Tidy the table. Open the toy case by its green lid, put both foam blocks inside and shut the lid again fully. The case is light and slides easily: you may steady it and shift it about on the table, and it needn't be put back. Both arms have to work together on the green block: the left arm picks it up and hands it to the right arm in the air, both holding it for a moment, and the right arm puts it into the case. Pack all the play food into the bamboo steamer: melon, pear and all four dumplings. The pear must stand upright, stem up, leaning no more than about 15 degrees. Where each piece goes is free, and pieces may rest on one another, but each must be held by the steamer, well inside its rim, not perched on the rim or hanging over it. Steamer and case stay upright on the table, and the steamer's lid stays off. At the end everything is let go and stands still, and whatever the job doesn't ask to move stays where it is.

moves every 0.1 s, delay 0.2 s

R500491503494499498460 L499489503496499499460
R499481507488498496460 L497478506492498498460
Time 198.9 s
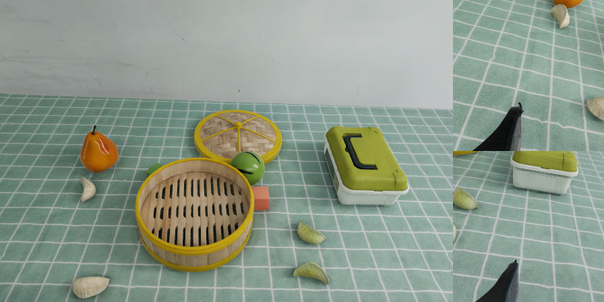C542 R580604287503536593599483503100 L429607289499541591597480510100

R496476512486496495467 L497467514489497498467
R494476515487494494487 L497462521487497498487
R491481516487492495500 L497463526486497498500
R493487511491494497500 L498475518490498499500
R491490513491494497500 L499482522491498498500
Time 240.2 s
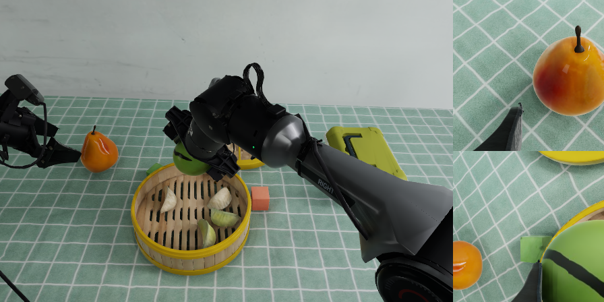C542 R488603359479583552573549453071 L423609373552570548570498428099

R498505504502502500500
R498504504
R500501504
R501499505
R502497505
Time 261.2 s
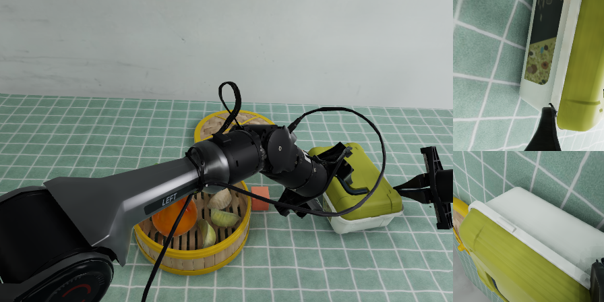C542 R584621356440567545516565426000 L551610343565570529564428528061

R499499499 L516504505502500498500
R494499498 L514502505
R490499497 L512501504
R486499497 L507503501
R482499496 L504505500
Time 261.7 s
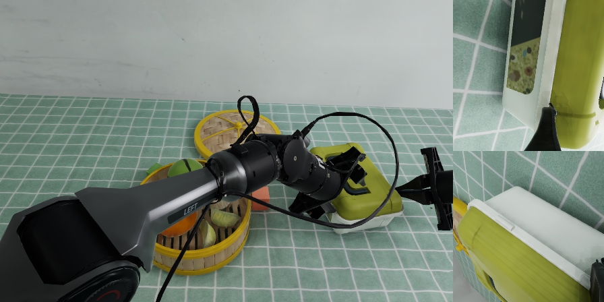C542 R584621355443567546517565426000 L557611345567567531562426527061

R479499495 L503505499
R477499494499496502500 L503504500
R476499493499495503500 L503503500
R475499492498494504500 L503502500
R476500492498494504500 L503499500
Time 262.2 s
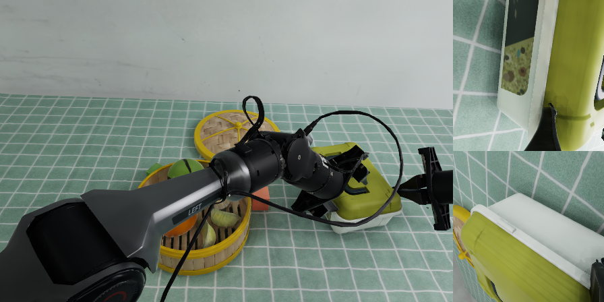C542 R583621356447568550516566427000 L557611345567568530563427527061

R476499492498494504500 L503496500
R476499491498493505500 L504492500
R477500491498493505500 L504488500
R478499491498493505500 L505483499
R479499492498494504500 L506479500501500497500
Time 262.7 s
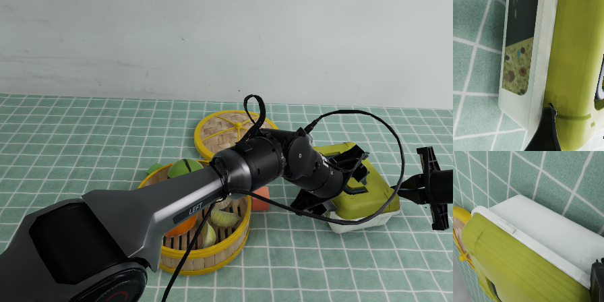C542 R582621356447568550516566427000 L556610345565570530565428527061

R483499492498495504500 L508477501502500496500
R486499493498496503500 L510474501503499495500
R487499494498496503500 L511473501503499495500
R488499494498496503500 L511475501503499495500
R488499494498496503500 L512477501503499495500
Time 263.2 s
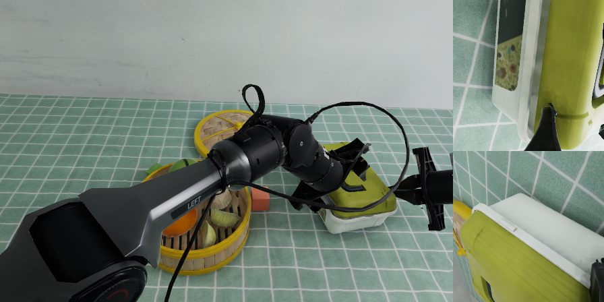C542 R580621355446568549517566427000 L555606345563572528566430528061

R489499494499496503500 L512481500503500495500
R492499495499496503500 L512487499503500496500
R495499496499496503500 L510492499502500496500
R502499498499496503500 L509496498501500497500
R508499499499496502500 L509498498
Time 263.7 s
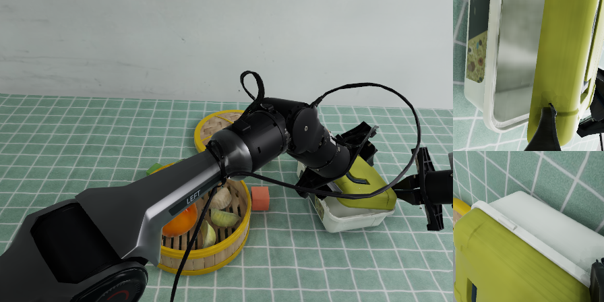C542 R580621355445568549516566427000 L556600345565570530564428527061

R512500501499497502500 L508498498
R516500502 L506499498
R517501504 L501500497
R518501504 L496501497
R518502505 L488501496
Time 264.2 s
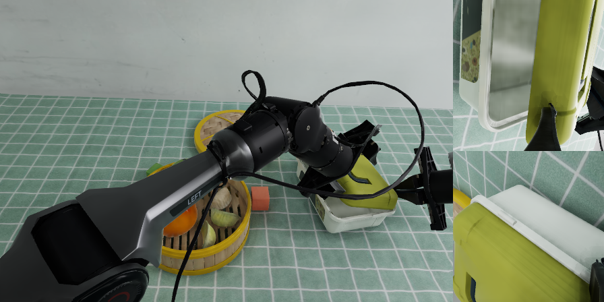C542 R580620355439566544518566427000 L557599345566569530563428527061

R518502505500503497500 L481499495
R519503506501504497500 L476499496
R520503507501505497500 L476498498501499497500
R521503508501505496500 L477499501501498497500
R520503508501505496500 L480499502501498497500
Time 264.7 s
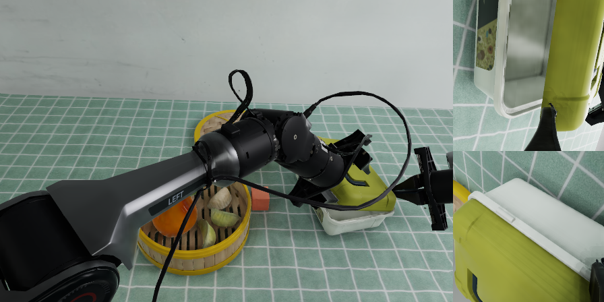C542 R579620354437565542518565427000 L551601341567568530562427526061

R518502507501505497500 L484499502
R515502506501504497500 L488501503501498497500
R510502505501503498500 L490503504501498497500
R505501503 L491504504501497496500
R502501501 L491505505501497496500
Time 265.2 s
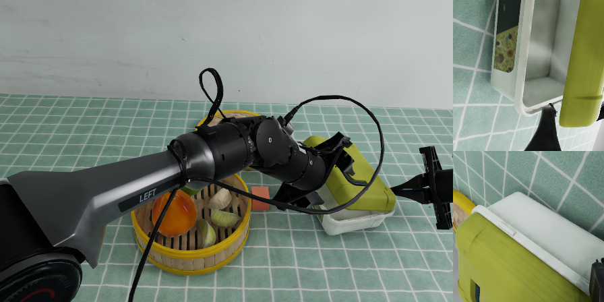C542 R583620355440566545518565427000 L547602341569565531560424527061

L491504505501497496500
L492502505500497497500
L493499504
L494497503
L494497503
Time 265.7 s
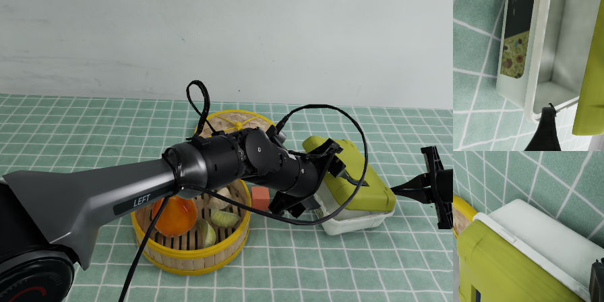C542 R584621356441567545518565426000 L546604342571562533556422528061

L494498503
L494498503
L495499502
L497499501
hold
